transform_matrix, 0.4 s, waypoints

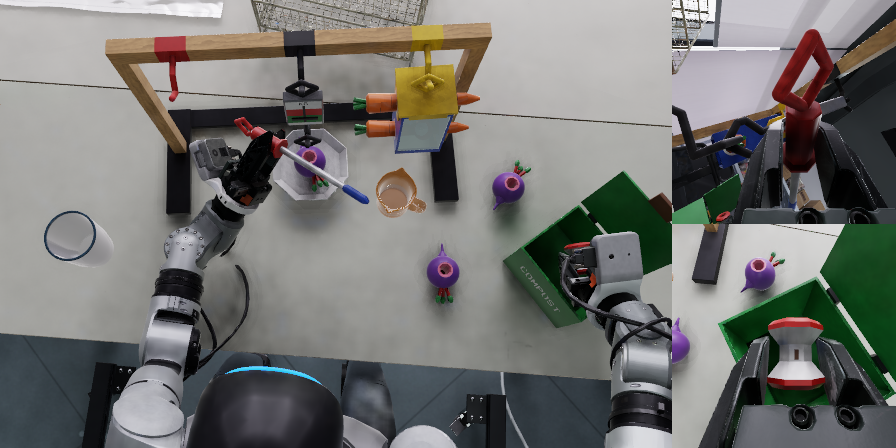R 277 -343 117, 69 14 -71, 21 -98 1, 33. L 382 67 171, 63 -48 61, -43 44 79, 18. Camera 86 -43 927, 24 2 -97, 10 -100 0
right matrix: 0.694 0.210 0.689 0.277 0.155 -0.978 0.142 -0.343 0.703 0.008 -0.711 0.117; gripper: 0.033
left matrix: 0.644 -0.429 0.633 0.382 0.762 0.436 -0.479 0.067 -0.071 0.791 0.608 0.171; gripper: 0.018

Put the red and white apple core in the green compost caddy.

right matrix: 0.701 0.192 0.686 0.273 0.137 -0.981 0.135 -0.347 0.699 0.000 -0.715 0.111; gripper: 0.052
left matrix: 0.645 -0.429 0.633 0.382 0.761 0.437 -0.479 0.067 -0.071 0.791 0.608 0.171; gripper: 0.001
